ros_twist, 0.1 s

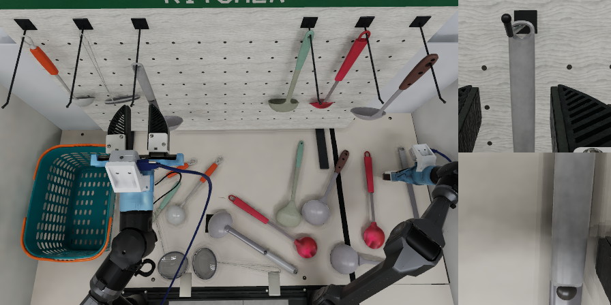R 395 -614 15, 27 2 -96, 6 -100 0, 91. L 407 162 509, 99 0 17, 0 -100 -1, 38. Camera 148 4 1021, 32 -2 -95, -2 -100 1

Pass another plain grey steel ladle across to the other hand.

right_twist: {linear: {x: 0.011, y: -0.008, z: 0.017}, angular: {x: -0.03, y: -0.10, z: -0.04}}
right_gripper: {position: 0.092}
left_twist: {linear: {x: 0.000, y: 0.000, z: 0.000}, angular: {x: 0.00, y: 0.00, z: 0.00}}
left_gripper: {position: 0.039}
